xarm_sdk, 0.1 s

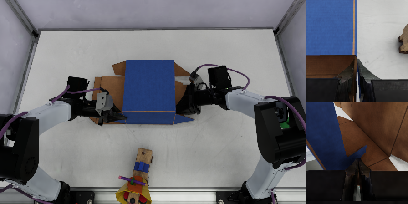R 311 -72 76, 7 89 -45, -5 -45 -89, 0. L 284 110 82, -2 -97 -25, -100 2 1, 3. Camera -25 -3 869, 42 1 -91, 0 -100 -1
right.set_servo_cartesian([310.6, -72.1, 75.6, -116.9, 0.9, -5.2])
right.set_gripper_position(0)
left.set_servo_cartesian([284.2, 109.7, 81.8, 177.8, -75.4, -89.0])
left.set_gripper_position(26)

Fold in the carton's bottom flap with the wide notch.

right.set_servo_cartesian([316.5, -70.7, 74.0, -117.4, 0.1, -5.8])
left.set_servo_cartesian([284.1, 109.7, 81.7, 177.7, -75.4, -88.8])
left.set_gripper_position(0)
